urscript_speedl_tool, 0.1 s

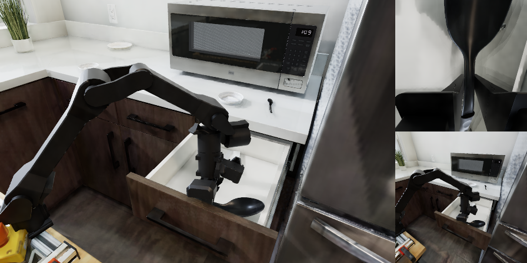R 42 494 435, 4 94 -35, -30 -32 -90, 11. Camera 391, 1 53 85, 100 -2 0

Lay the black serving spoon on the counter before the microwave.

speedl(in_tool([0.035, 0.056, -0.229, 0.16, 0.01, -0.02]), a=5)
rq_move(255)
